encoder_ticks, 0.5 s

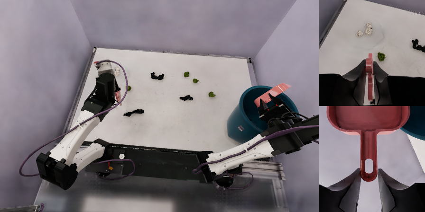R joints -68 47 85 -80 -47 86, 182 -362 400, 87 -20 -46, -28 57 -78, 26. L joints -19 54 48 -15 -31 -15, 320 286 255, 92 25 -31, 28 -96 6, 8. Camera -161 19 947, 46 3 -89, 8 -100 1
1273,2584,3015,1134,1513,3026,26,1834,2657,2591,1873,1697,1876,8

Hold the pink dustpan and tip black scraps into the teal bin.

1379,2604,3083,1096,1618,2864,0,1787,2471,2481,1771,1638,1816,2
